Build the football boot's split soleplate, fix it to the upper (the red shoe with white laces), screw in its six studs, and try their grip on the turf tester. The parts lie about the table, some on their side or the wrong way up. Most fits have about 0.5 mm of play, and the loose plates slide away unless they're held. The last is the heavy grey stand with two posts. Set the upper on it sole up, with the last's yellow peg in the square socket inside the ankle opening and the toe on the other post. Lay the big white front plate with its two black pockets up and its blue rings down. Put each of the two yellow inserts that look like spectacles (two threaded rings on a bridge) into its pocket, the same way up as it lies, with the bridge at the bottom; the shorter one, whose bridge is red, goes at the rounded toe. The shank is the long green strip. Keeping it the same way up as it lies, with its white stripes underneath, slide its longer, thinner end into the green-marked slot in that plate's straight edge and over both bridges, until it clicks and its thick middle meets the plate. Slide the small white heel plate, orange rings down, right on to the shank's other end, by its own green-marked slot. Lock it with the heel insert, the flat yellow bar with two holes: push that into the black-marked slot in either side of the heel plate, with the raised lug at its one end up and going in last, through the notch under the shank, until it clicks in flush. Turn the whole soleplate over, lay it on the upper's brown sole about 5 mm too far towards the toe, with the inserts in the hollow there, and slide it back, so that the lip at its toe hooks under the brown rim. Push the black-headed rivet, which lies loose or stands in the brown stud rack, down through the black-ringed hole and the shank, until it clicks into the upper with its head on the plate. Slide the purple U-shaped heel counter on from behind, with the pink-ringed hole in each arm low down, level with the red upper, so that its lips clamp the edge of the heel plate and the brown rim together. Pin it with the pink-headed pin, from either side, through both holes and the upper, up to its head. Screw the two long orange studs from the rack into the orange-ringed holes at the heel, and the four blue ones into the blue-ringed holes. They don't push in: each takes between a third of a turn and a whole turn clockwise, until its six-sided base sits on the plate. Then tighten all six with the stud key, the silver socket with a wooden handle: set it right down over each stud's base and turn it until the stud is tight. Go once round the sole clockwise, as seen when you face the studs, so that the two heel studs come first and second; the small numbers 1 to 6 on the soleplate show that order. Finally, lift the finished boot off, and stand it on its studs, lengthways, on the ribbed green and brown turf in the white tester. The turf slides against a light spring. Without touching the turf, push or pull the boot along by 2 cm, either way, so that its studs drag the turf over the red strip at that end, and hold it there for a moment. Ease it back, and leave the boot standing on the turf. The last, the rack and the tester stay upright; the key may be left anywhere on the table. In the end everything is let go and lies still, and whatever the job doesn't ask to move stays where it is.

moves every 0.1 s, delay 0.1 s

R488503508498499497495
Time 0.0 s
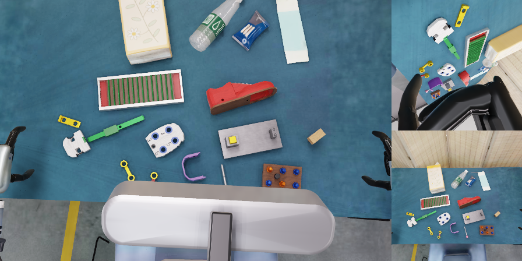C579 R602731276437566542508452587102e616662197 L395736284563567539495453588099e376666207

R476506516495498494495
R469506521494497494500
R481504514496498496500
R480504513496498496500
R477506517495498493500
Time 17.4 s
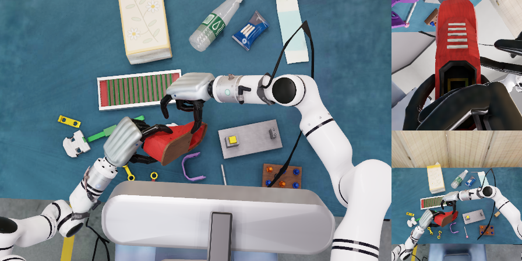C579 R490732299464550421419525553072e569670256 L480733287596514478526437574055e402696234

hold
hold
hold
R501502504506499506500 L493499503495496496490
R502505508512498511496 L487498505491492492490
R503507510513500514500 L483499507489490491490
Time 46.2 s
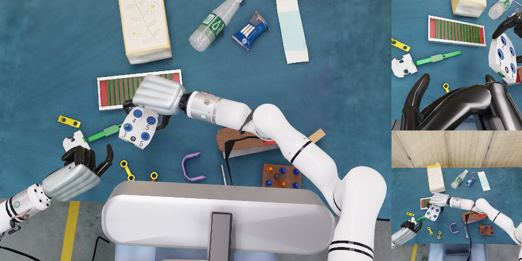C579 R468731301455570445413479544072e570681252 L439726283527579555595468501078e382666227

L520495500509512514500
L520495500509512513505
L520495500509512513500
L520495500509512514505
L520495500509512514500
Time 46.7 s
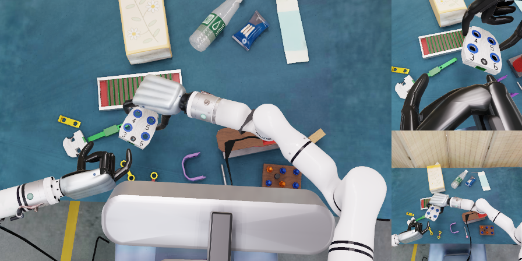C579 R468731301455570445413479544072e570681252 L450723283521575563597492477082e385656234

L518495500508512513505
L516495500507510511500
L512496501506508508500
L509499503504505506500
L507502505503504504500
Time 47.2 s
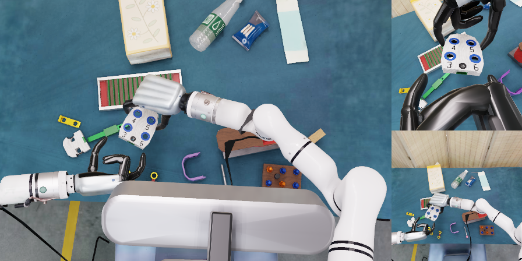C579 R468731301455570445413479544072e570681252 L457721283519570569591514461084e389647239

L506502504503503503500
L505503504502503503500
L506503503502503503500
L506503504502503503500
L504502503501502502500
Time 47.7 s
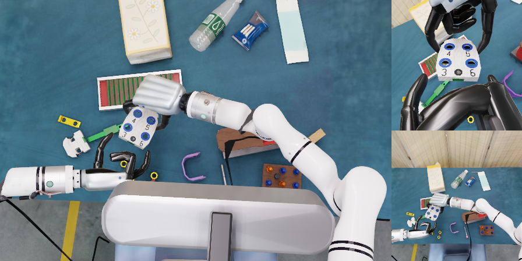C579 R468731301455570445413479544072e570681252 L460723284519568571588520457084e391646242

L502500502
hold
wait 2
L501505505
L502509509
L502509510501500499500
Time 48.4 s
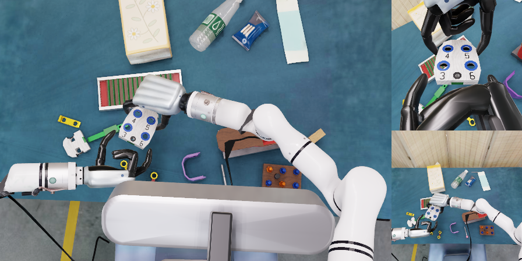C579 R468731301455570445413479544072e570681252 L461724286519568571587522456084e392647243

L502507508
L501504505
L501503504
L502504505
L502504506
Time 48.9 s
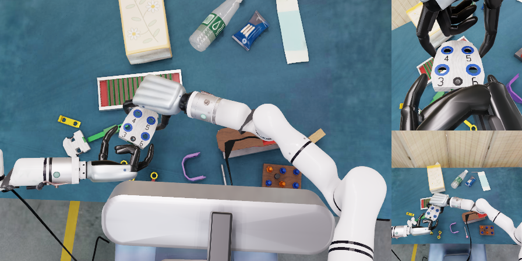C579 R468731301455570445413479544072e570681252 L462727289519567572587522456084e393651245

L502504506
L502504505
L502502503500500499485
L501500501500500499485
L500499501500500500492
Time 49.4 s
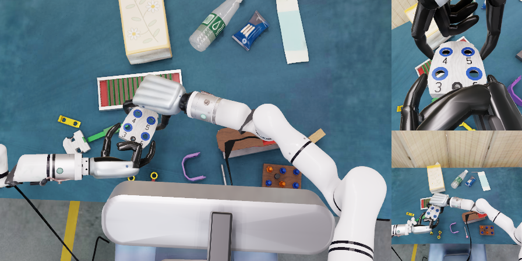C579 R468731301455570445413479544072e570681252 L462729291519567572587522456080e394654246

hold
hold
hold
L500499500500500500481
L500499500500500500481
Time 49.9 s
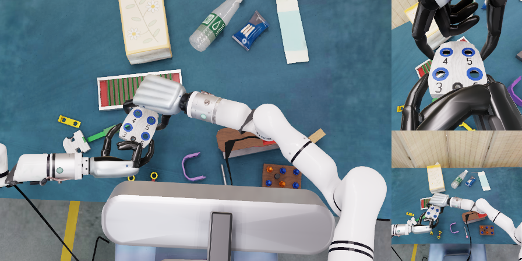C579 R468731301455570445413479544072e570681252 L462729292519567571587522456076e394654246

L500499500500500500483
L501500500500500500484
L501500500500500500484
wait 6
R499500500500500500514
R499500500
R499501500500500500518
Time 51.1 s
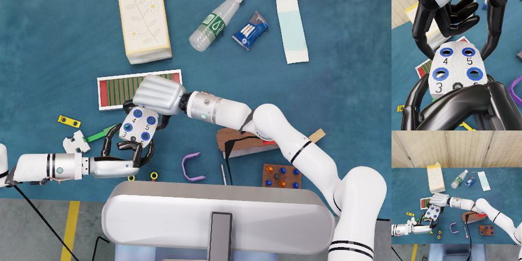C579 R468731301455570445413479544072e570681252 L462729292519567571587522456075e394654246

R500501500500500500513
R501500500500500500508
R501500501
R506492507
R511484514
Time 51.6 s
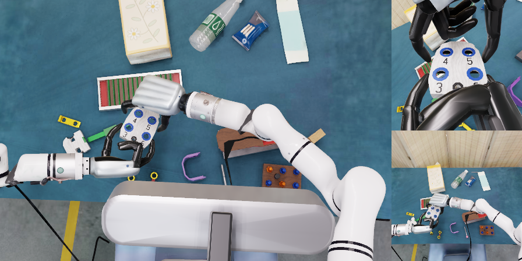C579 R468731301455570445413479544083e570681252 L463729291519567571587522456075e394654246

R513479518
R512479516
R506487509
R502495503
hold
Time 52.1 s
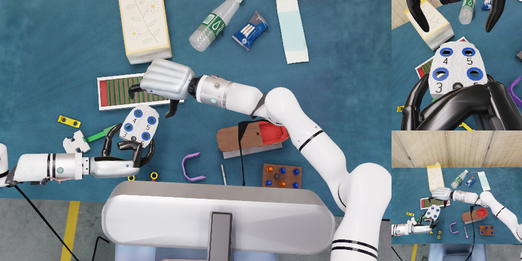C579 R473723307455570445413479545084e571676254 L463729292519567571587522456075e394654246

hold
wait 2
R511489503498507503500 L503500501495498495490
R521479506496513506500 L506500502490496491490
R522484510497512504500 L506499503492496492490
R523485510496512504500 L506499503492496492490
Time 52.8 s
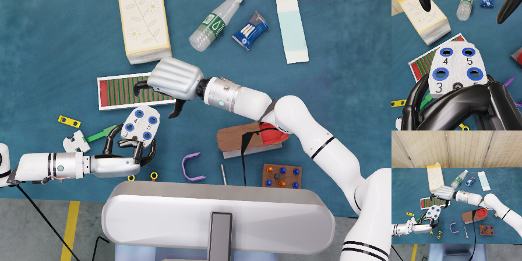C579 R477718308446566447419476554084e578674251 L464730292521572566590512458075e395657247

R524480506495514506500 L507499504489495490490
R521486508497511504500 L506499503492496492490
R522487508497512504500 L507498503492496492490
R524483505496515507500 L508499503488495490490
R531484507496519508500 L509498504486494488490
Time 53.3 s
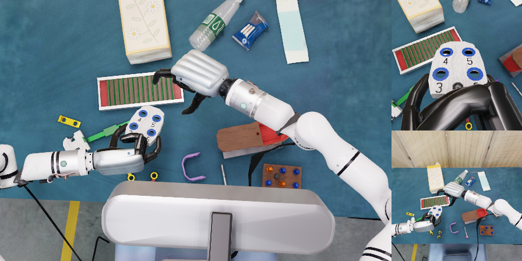C579 R487710309430556456434474570084e590672245 L467730293527580554593492465075e395662247

R531488507496519508500 L509499504486493487490
R530492504496519508500 L509499505487493487490
R530494503496519509500 L509499504487494488490
R529498501497519509500 L509498504487494488490
R528500500498519509500 L509498505486493488490
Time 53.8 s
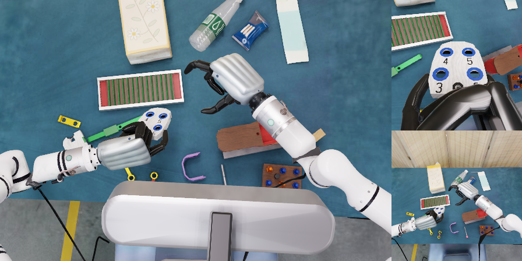C579 R501704310412542478464471589084e600679231 L471730294540585535592465481075e397670246

R527504499498518509500e504530470 L509499505486493488490
R528507498498518509500e500533468 L510499504486493488490
R524520495500516507500 L509500503487494488490
R519529492500515508500 L508499503488494489490
R513524493500511506500 L506499503492496492490
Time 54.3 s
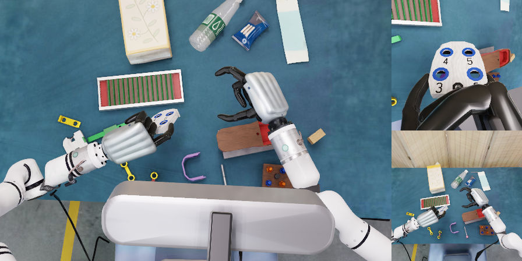C579 R514709308404527505496470595084e599697214 L475730296553582519584445503075e398676245

R505524494502505503500 L505499502493497493490
R500530492503501502500 L505499503492496493490
R498537490503501502500 L506499503491495492490
R498524494e466520470 L505499502494497495490
R492522496502500500500e470513483 L505500502493497494490
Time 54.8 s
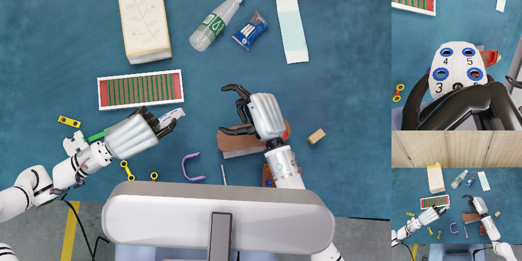C579 R515724304403520513506467594084e582715194 L477730297562578511576437517075e398679244

R486528496504499498500 L506499503490496491490
R486526496 L506499502491496492490
R492512497506499496500e522490521 L507499503490495491490
R495502497505499494500e516492515 L508500503487494489490
L509500503486494488490
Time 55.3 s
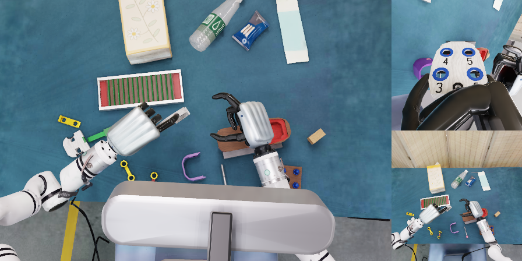C579 R511733302403520513505465593084e582715195 L480730298572570503565432534075e399682243

L509499503486494488490
L509499504486493488490
Re510493512 L509500504485493488490
Re512492514 L509500503485494487490
L509499503485494487490
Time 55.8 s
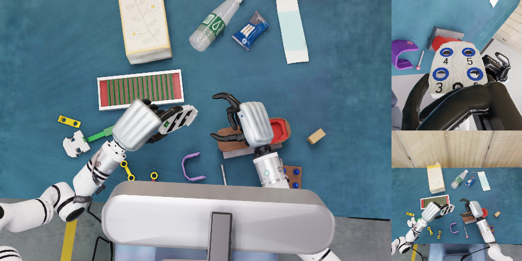C579 R511733302403520514506464593084e585714198 L484730300584553495546433558075e400686241

L509499503486494488490
L510499503486494488490
Re510492514 L510499503485493488490
Re511491516 L510499503485494487490
L509499503486495488490
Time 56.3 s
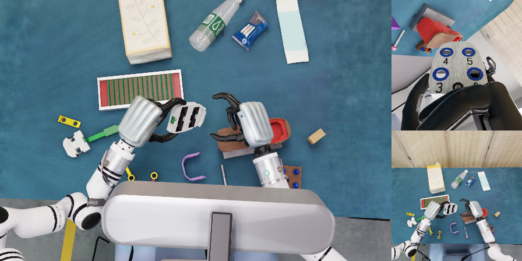C579 R511733302403520514506464593084e587712201 L489730301594533494525444579075e401689239

L507500503488495490490
L506499502491496492490
Re507493511 L507499501491496492490
Re507492513 L507499502489495491490
L507499501490496492490
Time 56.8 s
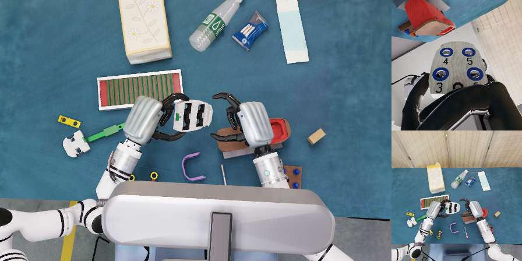C579 R511733302403521514506464593084e589710204 L491730302598519497511456589075e402692238

L504498501495498496490
L502498500
hold
hold
hold
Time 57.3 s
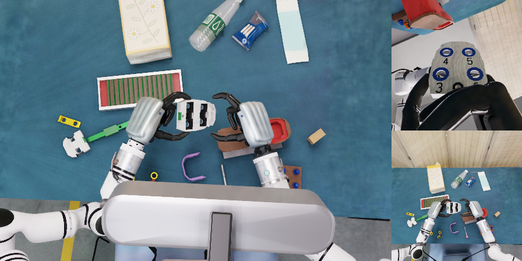C579 R511733302403521514506464593084e590709205 L493730303599512499505464593075e403693238

hold
hold
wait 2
R493502502
R487504503
R485503502
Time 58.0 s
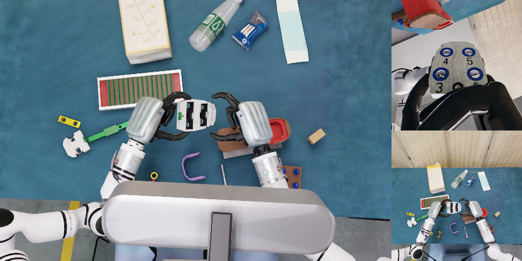C579 R509734303403521514506464593084e589710206 L493730303599512499505464593075e403693238

R488502502e495500513
R493501502e500496514
R494501501
R495502501
R493502500
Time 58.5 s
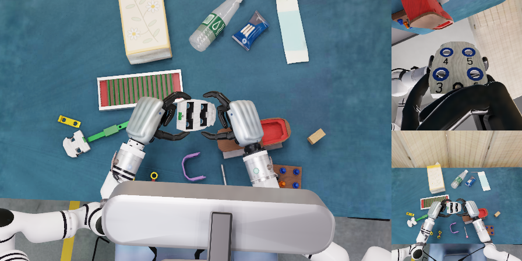C579 R505735304403521514506464593084e587710211 L493730303599512499505464593075e403693238

R492502500e497498511
R492501501e498496514
R495500501500499499483
R499500500500500499483
R501500500500500500473
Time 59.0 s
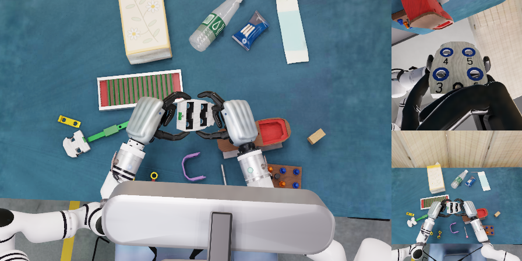C579 R502735304403521513505464593077e586709215 L493730303599512499505464593075e403693238

R501500500500500500482
R500500500500500500484e501496507
R500500500500500500484e501496507
R500500500500500500484
hold
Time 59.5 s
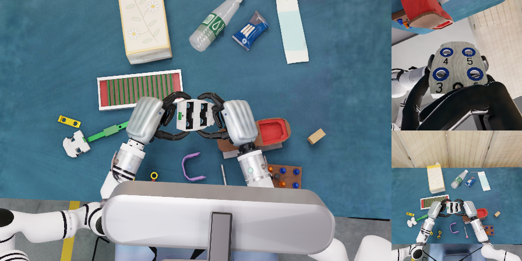C579 R502735304403521513505465593073e586709216 L493730303599512499505464593075e403693238

hold
hold
L500501500501500500514
hold
L500500500500500500496
L500500500500500500492
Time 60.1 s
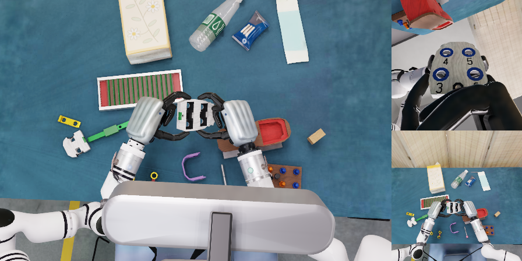C579 R502735304403521513505465593073e586709216 L493730303599512499505463593077e403693238

hold
hold
hold
hold
L500500500500500500519
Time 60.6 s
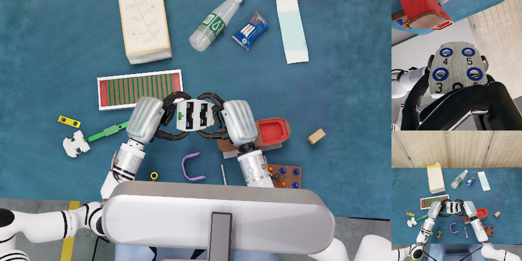C579 R502735304403521513505465593073e586708216 L493730303599512499505463593076e403693238

L500500500500500500519
L500500500500500500510
hold
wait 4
L491499500
L484498500
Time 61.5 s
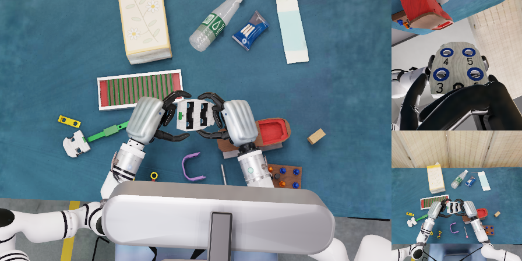C579 R502735304403521513505465593072e586708216 L493730303599512499506463593085e403693238

L481498501
L489499500
L491499499
L491499499
L490499500
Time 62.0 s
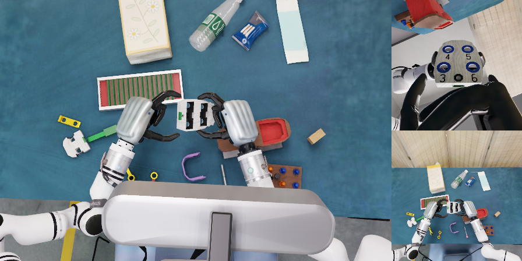C579 R502735304403521513505465593072e586708216 L487729303599512499505463593086e399690237

L492499500
L492499500
L492499500
L492499500
L495499500
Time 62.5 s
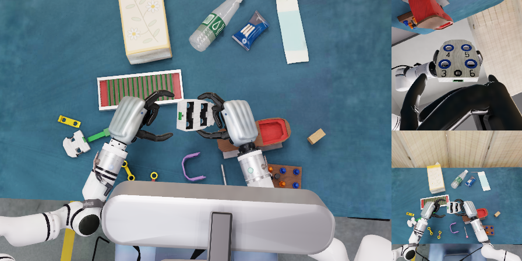C579 R502735304403521513505465593072e586708217 L483729303599512499505463593086e396688236

L498500500
hold
hold
R494505508497496498490 L485501496500498503500
R488511516494492496490 L471502492500496506500
R487512520493491495490 L463503492501495508500
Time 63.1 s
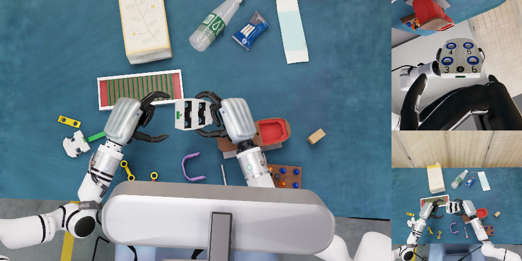C579 R500737306403523509501467594072e586707220 L478729302599515501505463593086e394686234

R486514518493491494490 L463503492501495508500
R486515516493491493490e494478534 L463503491501495508500
R486515515492491493490e491477533 L463502491501495508500
R486517512494492491490 L464502491501495508500
R486520508494493490490 L463502492501495508500
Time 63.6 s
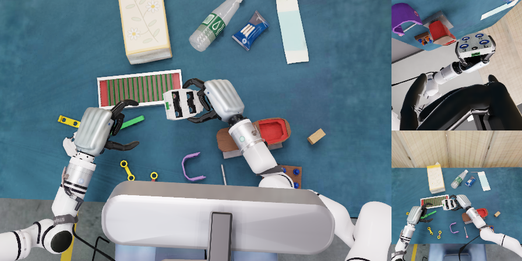C579 R494744314406533492484480597072e584698234 L462730298596527508503462592086e386680227

R486521506494493490490 L464503491501495507500
R488522503495494489490 L463503491502495508500
R489524499497495488490 L464503491501495508500
R489524497497496488490 L463502492501495508500
R491524495497498488490 L464502491501495508500
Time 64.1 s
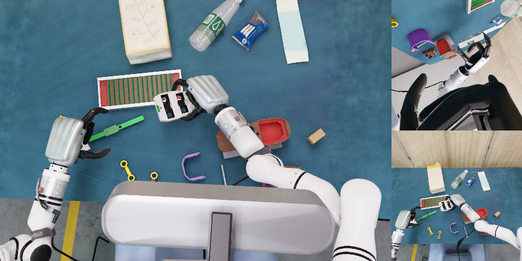C579 R488755316416549478471493595072e575691245 L444732294590539517500460592086e381675220

R491524492498499488490 L463503491502495508500
R493525492498500487490 L463503491501495508500
R497522485500503488490 L463503491501495509500
R500518478502506490490 L463502491501495509500
R503519474503508491490 L463503491501494508500
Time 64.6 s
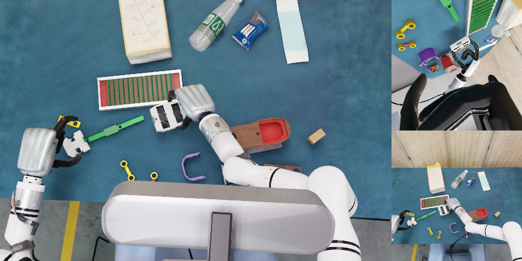C579 R485768311430567476470502595072e562686252 L424734290581552526498458591086e378669213

R504519479503508493490 L463503492501495508500
R504520482503507494490 L463503491501495508500
R505518485503506495490 L466502492502495508500
R503512489502503497490 L478501494501497505500
R502505496e492499500 L483501496501498504500
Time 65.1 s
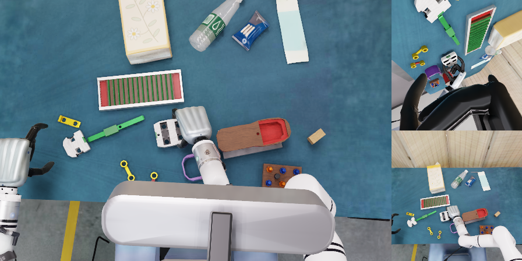C579 R486777301436576487481501598072e554692250 L407735286572561534495455589086e377667208

R502501501e493495503 L482501496501498504500
R502500502 L482501496500497504500
R502500502 L486500496500498503500
R502500502 L488500497501498503500
R502500501 L490500498501499503500
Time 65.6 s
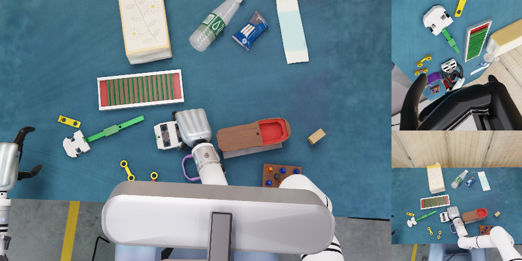C579 R486777300436576488481500598072e552692250 L401736285567564537495454589086e376666206

L493500498
L493501498500499501500
Re495495503 L492501498500498502500
Re494495503 L491500499
L494499500
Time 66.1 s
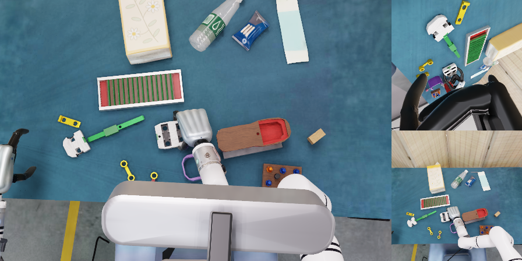C579 R486778301436576488482500598072e552691250 L396736284564566539495453588086e376666205

L497499500
hold
hold
hold
hold
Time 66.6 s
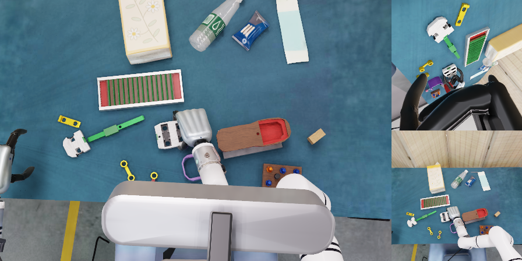C579 R486778301436576488481500598072e551691250 L396736284564566539495453588086e376666205

hold
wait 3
R499503500
R499506500
R498509498499500500490
R497506497499500500514
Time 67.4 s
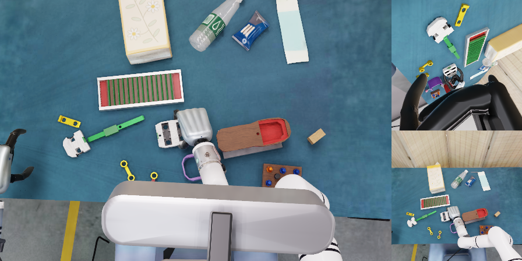C579 R486779301436576489482500598072e550691250 L395736284564566539495453588086e376666205

R498503498
R499502498499500500516
R499502498499500500511e495496502
R499501499500500500506e495496502
hold
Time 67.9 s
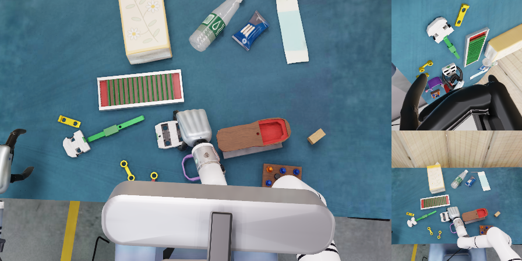C579 R486780301436576488483501598081e549691250 L395736284564566539494453588086e376666205

hold
hold
hold
hold
hold
hold
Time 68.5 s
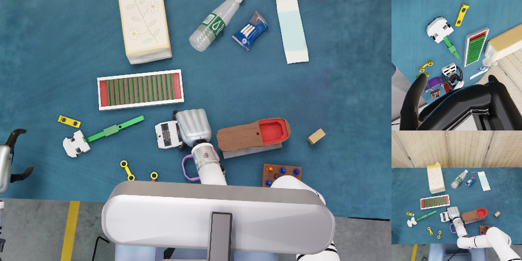C579 R486780301436576488482500598081e549690250 L395736284564566539494453588086e376666205

R503489500 L512508499497502504492
R506477500 L525517499494504507492
R508470505 L533520499492505505500
R515471504502501500500 L534521499492504504489
R520471501503502501500 L534521498492504505489
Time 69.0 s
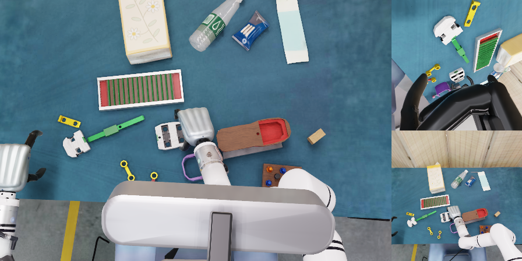C579 R488772300436576488482501598081e553685253 L404742283558575531503460592081e377667207

R524473501504502500500 L534520498492505504500
R526474499505502501500 L533519498492504504490
R529476497505502501500 L532519498492504505490
R532477497505503501500 L534519498493504503500
R522484499504503500500 L523512500495503502500
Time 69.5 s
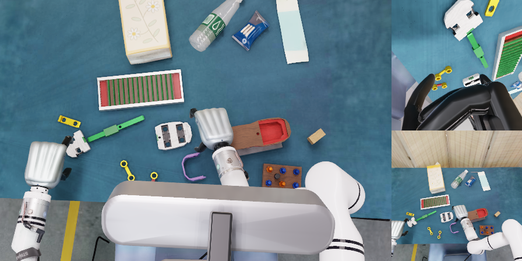C579 R500759297435576494485494599081e564678255 L418752282550585517513473595062e378671213

R522484498504502500500 L523513499495503502489
R525480495505502501500 L526516500494504505489
R532477497506503501500 L534518498493504504500
R521484498504502501500 L525511499495503502500
R522484498504502501500 L524512499495503502489
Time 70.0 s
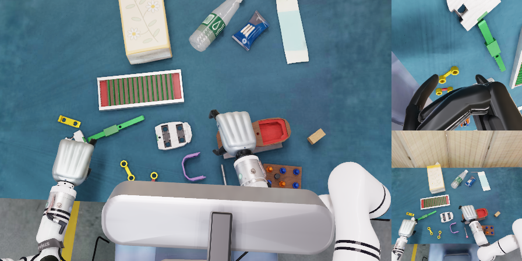C579 R512750295434575503489487598081e573675253 L430759281543590506521484597051e382678219

R526481495505502501500 L526516500494503504489
R532478496505503501500 L534518499493504504500
R521485498504502501500 L525512499495503502500
R523485498504502500500 L520513499496502501500
R527483494504502501500 L517518499496502503500
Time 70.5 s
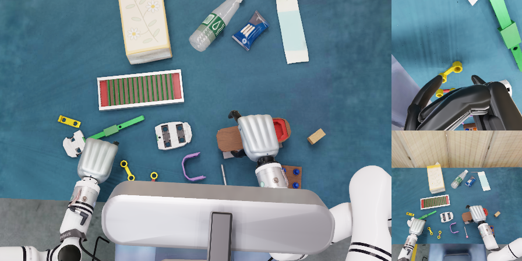C579 R523742292433574510492480598081e581672250 L441766281536593495526495596040e388684226

R534480495505503501500 L521522499496502502500
R523487497504502500500 L515515500
R523488497504502500500 L508506500
R528487494504502501500 L502501500
R536485494505503500500
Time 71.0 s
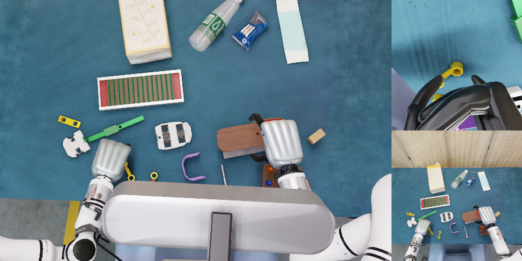C579 R536735289433572517495473596082e590669246 L446773280533594491528500596040e393689229

R525489496503502500500
R525492496503501500500
R530492494504501501500
R537493494504503500500
R525494496503502499500
